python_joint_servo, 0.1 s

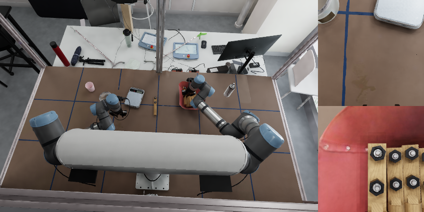R joints 55 -49 60 -58 133 53, 674 -265 70, -1 24 -97, 3 -97 -24, 27. L joints -41 -107 -122 -79 -117 299, 396 296 190, 0 0 -100, 4 -100 0, 42. Camera -155 -25 1609, 42 0 -91, 4 -100 2
right.servo_j([0.959, -0.853, 1.045, -1.006, 2.324, 0.921])
right.gripper.move(0.027)
left.servo_j([-0.717, -1.874, -2.129, -1.380, -2.046, 5.218])
left.gripper.move(0.042)

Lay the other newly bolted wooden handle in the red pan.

right.servo_j([0.942, -0.841, 1.002, -0.965, 2.313, 0.934])
right.gripper.move(0.004)
